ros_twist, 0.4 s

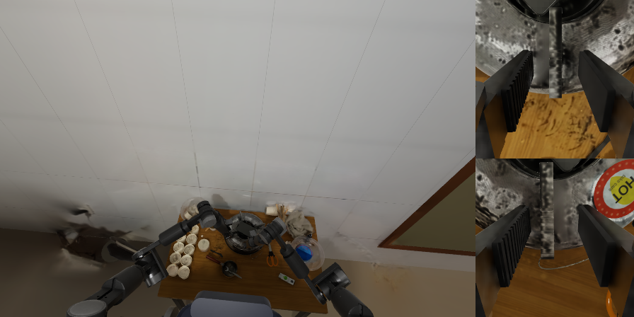R 482 -57 68, 32 12 -94, 36 -93 0, 37. L 532 60 65, 12 -32 -94, -93 -36 1, 36. Camera -56 -5 1300, 67 4 -74, 9 -100 2

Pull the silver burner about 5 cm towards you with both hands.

right_twist: {linear: {x: -0.015, y: -0.006, z: 0.057}, angular: {x: 0.00, y: 0.00, z: 0.00}}
right_gripper: {position: 0.037}
left_twist: {linear: {x: -0.007, y: 0.012, z: 0.055}, angular: {x: 0.00, y: 0.00, z: 0.00}}
left_gripper: {position: 0.038}
